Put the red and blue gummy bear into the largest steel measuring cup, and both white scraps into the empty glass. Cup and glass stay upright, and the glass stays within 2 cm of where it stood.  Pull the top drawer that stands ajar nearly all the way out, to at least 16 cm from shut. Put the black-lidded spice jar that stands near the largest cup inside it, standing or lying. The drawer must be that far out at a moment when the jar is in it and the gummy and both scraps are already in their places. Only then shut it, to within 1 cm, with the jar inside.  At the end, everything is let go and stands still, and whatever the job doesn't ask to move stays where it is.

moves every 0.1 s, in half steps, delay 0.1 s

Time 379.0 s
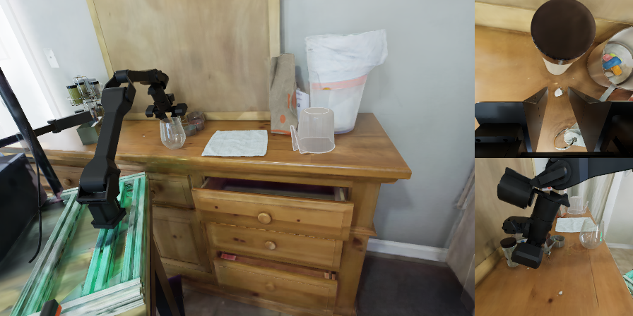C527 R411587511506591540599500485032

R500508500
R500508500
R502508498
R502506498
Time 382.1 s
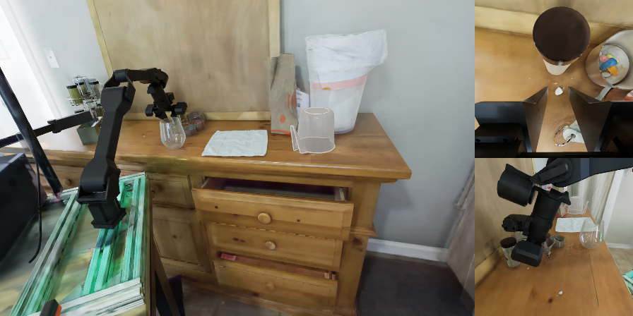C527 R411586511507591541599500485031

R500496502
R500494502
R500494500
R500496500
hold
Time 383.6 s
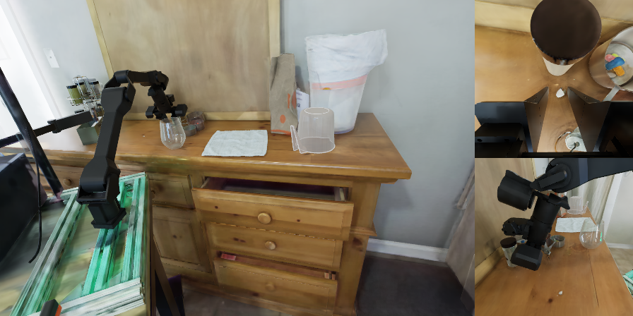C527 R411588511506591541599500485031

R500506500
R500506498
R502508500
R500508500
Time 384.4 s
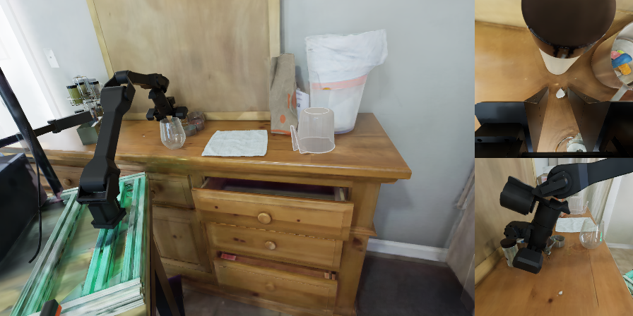C527 R411590511507591542599500485031

R500500500
R500500500
hold
hold
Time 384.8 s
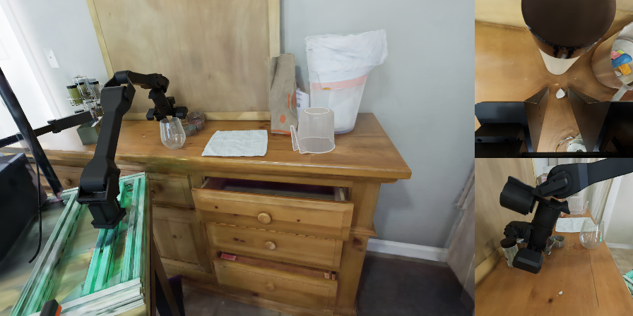C527 R411590511507591541599500485031

hold
R500502500502500500478
R500502500502500500478
R500504500500500500490
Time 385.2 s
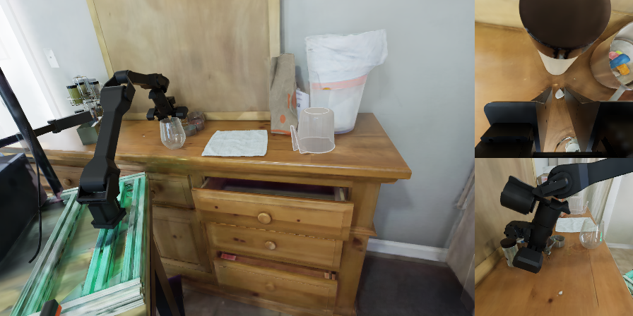C527 R412590512507590543599500485006

R500506498
R498504498
R498506498
R498506498
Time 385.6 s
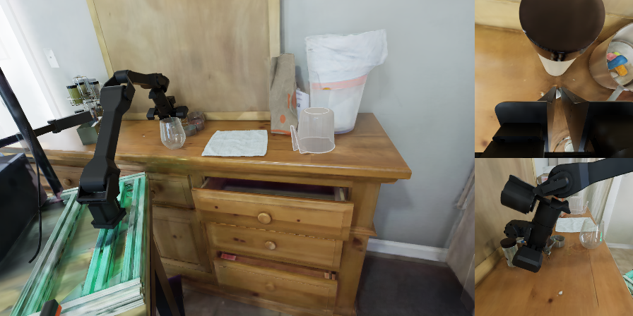C527 R412590512507590543599499484007

R498504498
R500504498
R498504498
R496482500498500500524
R496458502498500500524
R498466502500500500513
R500480504
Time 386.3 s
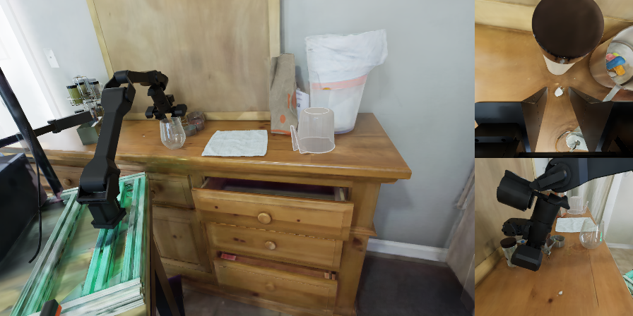C527 R411586512507591541599499485033

hold
R502494502
R502494502
R502496502
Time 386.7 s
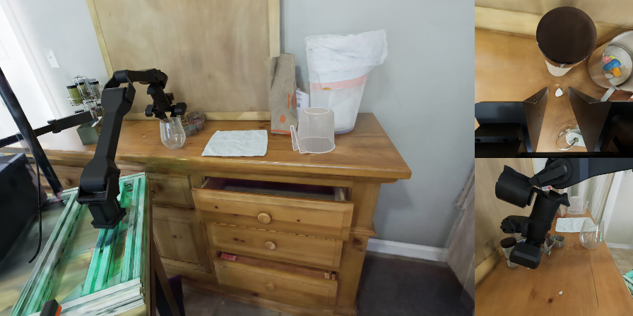C527 R411586512507591541599499485032

R500496500
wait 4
R500500500500496500500
R502502500500484500500
R502504498498472500500
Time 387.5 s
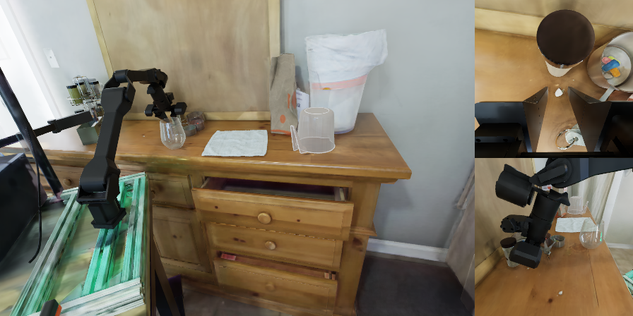C527 R411586512505591542599500488032

R498506498498460500500
R498506496500454500500
R498504496502452500500
R498504496502456500500
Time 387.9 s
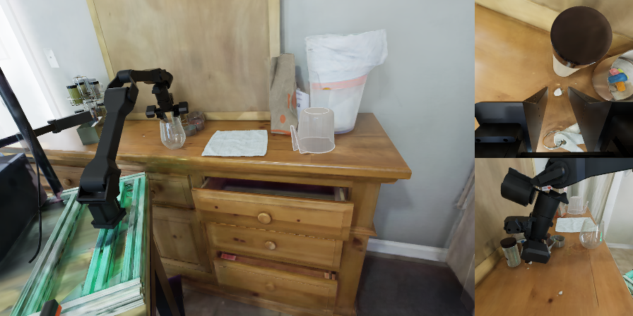C527 R411587511492591541598501518032

R498500498504464500500
R500502498504476500500
R498502498502490500500
hold
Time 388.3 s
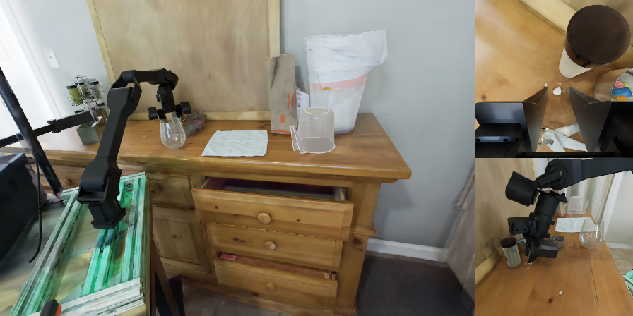C527 R411587510484590541594500535032

hold
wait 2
R502504502
R500506500
R498508500
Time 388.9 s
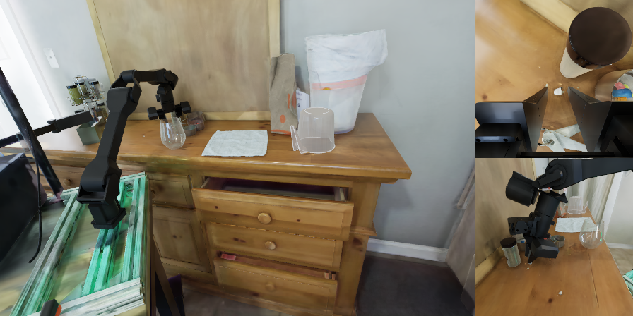C527 R411587510484590541594500535032

R498510500
R500508500
R500508500
R502508500
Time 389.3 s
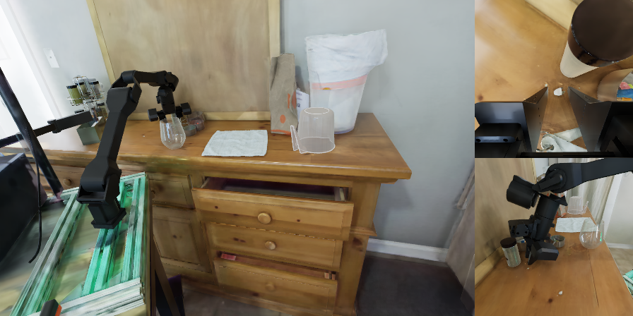C527 R411589510484590541594500535032

R502508500
R500510500
R500508500
R500508500
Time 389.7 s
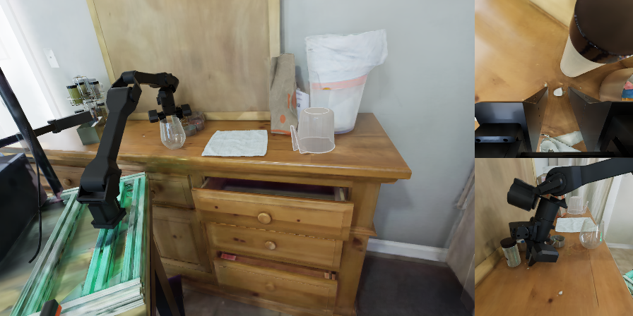C527 R411590510484590541594500535032

R502510500
R502512498
R500500500
hold
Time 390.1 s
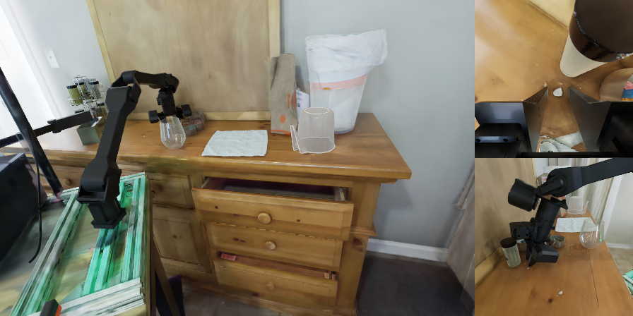C527 R411590510484589542594500535032

hold
hold
R500504500502500500477
R500504500502500500477
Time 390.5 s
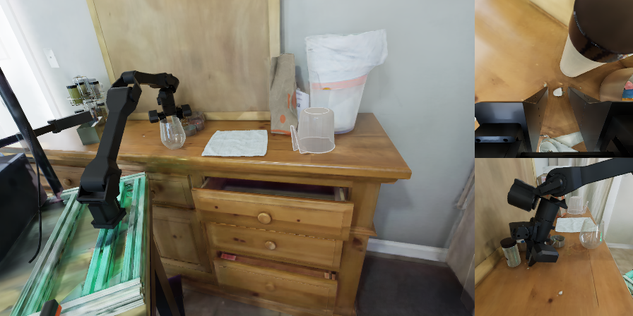C527 R411590511485589542594500535019

R500504500500500500490
R496502498
hold
hold
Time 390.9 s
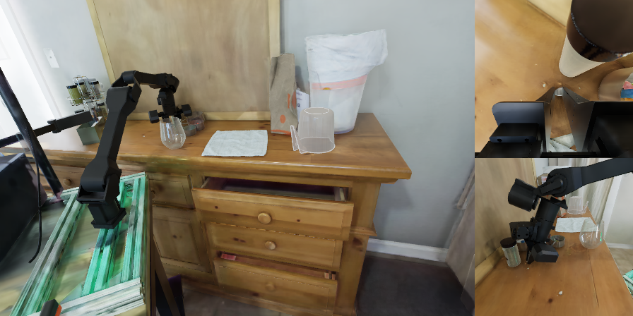C527 R411590511485589542594500535010

hold
hold
R505460485502500500500
R507416473504500500500
R509388469508500499500
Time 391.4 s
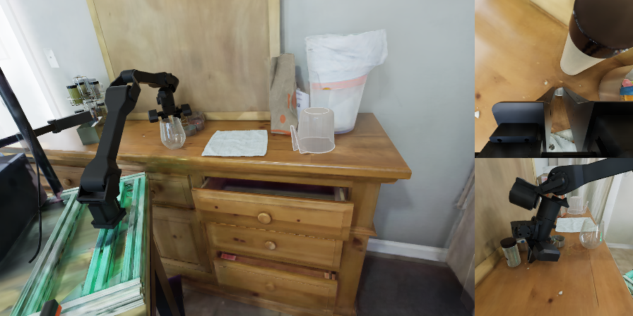C527 R411584508484589542594500535010

R511384469510500499500
R517402450506510499500
R521410433502520500500
R526426419500530500500
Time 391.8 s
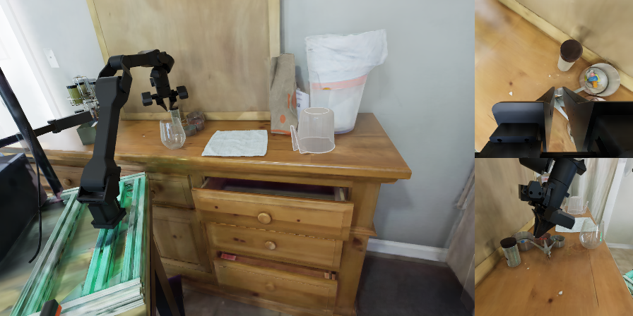C527 R414564498487588546596499529010

R529434411498534500500
R529438409498534500500
R529438409498534502500
R529436409498536502500
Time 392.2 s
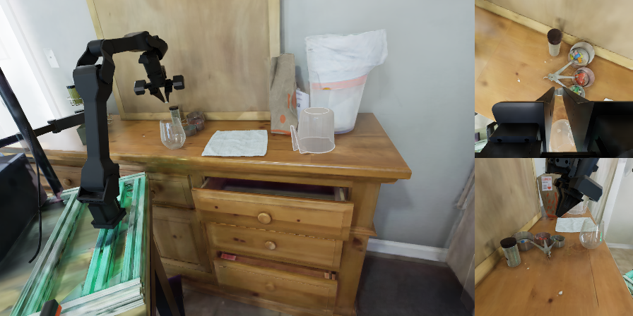C527 R420551481498589546600499507010

R529436409498536502500
R529438409498534500500
R529438409498534500500
R527438409498534500500
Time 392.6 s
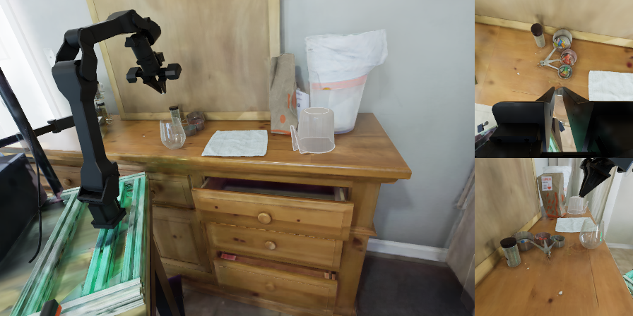C527 R425539463507590543598500483010

R527436409500534500500
R516460446500520500500
R506484481502508500500
hold
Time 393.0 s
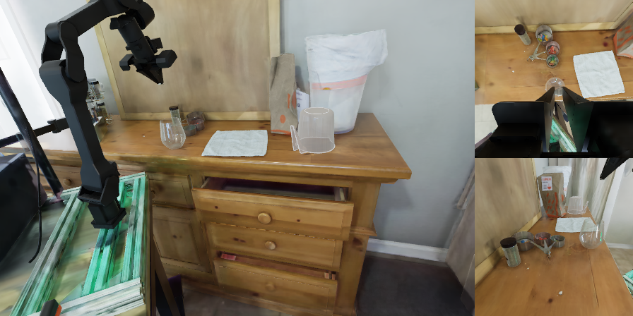C527 R429532451514590541595500467010

hold
R500496500
R500496500
R500496500
hold
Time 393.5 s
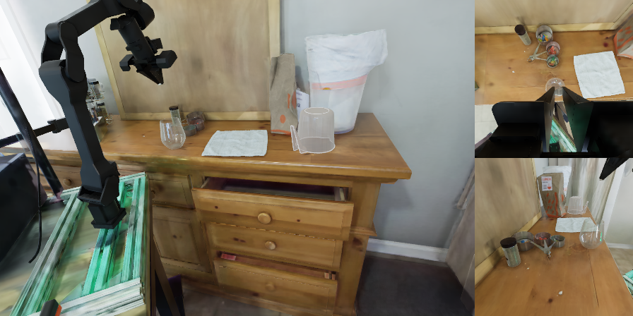C527 R429531451514590541595500467010

hold
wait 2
R503526508492500503500
R508590519477500508500
R508666523459500514500
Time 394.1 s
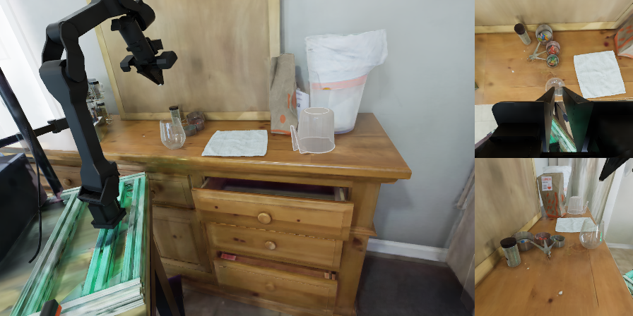C527 R429538453512592536595500467010

R503708510448500518500
R495694488452500517500
R494630481467500511500
R495554488486500505500
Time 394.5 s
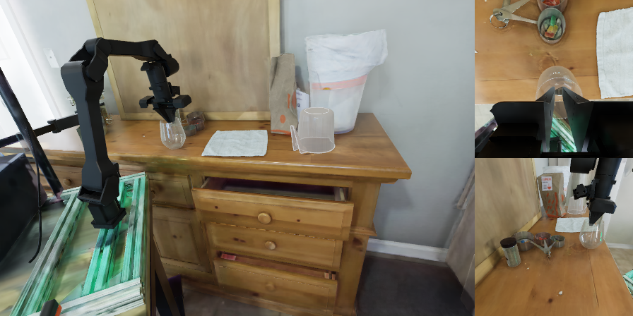C527 R429574452502600505595500467010

R500510498
hold
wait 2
R500500500500500500507
R500500500500500500507
